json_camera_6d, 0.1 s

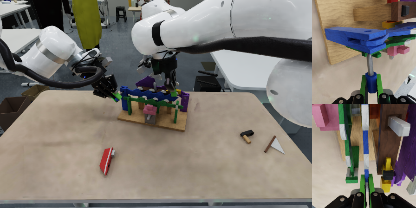R 76 -47 733, 24 81 54, 23 -59 78, 6. L -164 -27 734, 68 67 31, 71 -46 -54, 16. Camera 557, 2 -79 -61
{"right": {"position": [0.076, -0.047, 0.733], "rotation": [-0.945, 0.060, 0.321, 0.227, -0.588, 0.777], "gripper": 0.006}, "left": {"position": [-0.164, -0.027, 0.734], "rotation": [0.213, -0.582, 0.785, 0.705, -0.464, -0.536], "gripper": 0.016}}

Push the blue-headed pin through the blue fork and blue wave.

{"right": {"position": [0.075, -0.045, 0.736], "rotation": [-0.945, 0.057, 0.321, 0.228, -0.586, 0.777], "gripper": 0.000}, "left": {"position": [-0.165, -0.027, 0.734], "rotation": [0.212, -0.583, 0.784, 0.704, -0.465, -0.536], "gripper": 0.000}}
